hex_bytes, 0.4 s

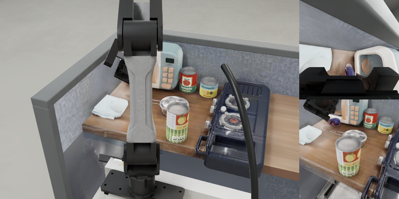R -42 571 991, -36 73 59, 30 -50 81, 48. Camera 629, 0 55 84, 100 0 0

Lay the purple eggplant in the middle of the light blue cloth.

7D97FD8AD80A7EB7DD5C1
